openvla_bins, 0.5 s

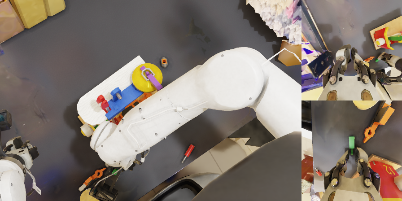R -92 186 971, -6 38 92, -89 -45 12, 19. L -316 114 822, -13 -24 96, 97 -24 7, 0. Camera 1001, 0 -27 -96

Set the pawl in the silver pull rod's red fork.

128 128 128 128 128 128 0 128 128 128 128 128 128 0
